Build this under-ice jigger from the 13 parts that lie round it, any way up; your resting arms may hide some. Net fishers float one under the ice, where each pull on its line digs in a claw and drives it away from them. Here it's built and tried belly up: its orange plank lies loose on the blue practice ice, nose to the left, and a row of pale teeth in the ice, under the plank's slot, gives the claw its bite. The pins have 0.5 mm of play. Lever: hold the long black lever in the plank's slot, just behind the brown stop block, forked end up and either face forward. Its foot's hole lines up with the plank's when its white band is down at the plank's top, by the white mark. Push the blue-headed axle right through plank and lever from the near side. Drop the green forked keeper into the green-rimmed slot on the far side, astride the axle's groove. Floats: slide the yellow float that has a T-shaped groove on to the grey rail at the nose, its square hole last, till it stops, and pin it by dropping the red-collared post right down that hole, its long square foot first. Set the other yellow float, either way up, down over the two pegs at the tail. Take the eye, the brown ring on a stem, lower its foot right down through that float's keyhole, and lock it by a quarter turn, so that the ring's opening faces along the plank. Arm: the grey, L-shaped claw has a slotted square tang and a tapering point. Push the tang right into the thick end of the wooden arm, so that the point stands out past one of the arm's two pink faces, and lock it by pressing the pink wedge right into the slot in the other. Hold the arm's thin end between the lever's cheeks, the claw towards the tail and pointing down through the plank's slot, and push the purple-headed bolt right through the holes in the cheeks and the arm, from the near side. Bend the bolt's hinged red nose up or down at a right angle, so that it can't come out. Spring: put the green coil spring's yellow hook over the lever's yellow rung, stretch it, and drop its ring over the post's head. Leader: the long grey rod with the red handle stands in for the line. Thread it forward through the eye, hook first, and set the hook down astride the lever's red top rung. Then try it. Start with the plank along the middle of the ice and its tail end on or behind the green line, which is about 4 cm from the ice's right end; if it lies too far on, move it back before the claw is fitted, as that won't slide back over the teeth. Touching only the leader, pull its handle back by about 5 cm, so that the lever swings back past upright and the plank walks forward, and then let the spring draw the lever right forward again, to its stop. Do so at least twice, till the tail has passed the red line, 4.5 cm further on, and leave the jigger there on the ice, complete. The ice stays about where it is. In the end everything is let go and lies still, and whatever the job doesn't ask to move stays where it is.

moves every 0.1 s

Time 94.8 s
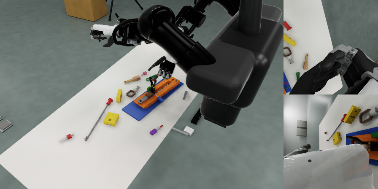C541 R508665482414538465526591533087e577572518 L449627493474586544441450563026e506565408

R495499495
R495499495
R495499495
R497499497
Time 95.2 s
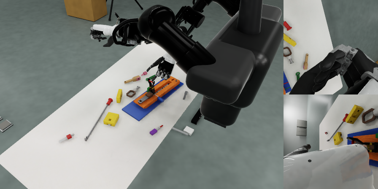C541 R506665480414538465526591533087e575571516 L449627493474586544441450563026e506565408

Re497496494
Re498496495
hold
hold
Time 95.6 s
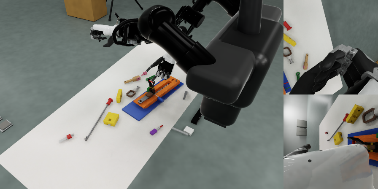C541 R506664480414538465526591533087e575570515 L449627493474586544441450563026e506565408

hold
R504498504
R507496507
R507495508
R505495506
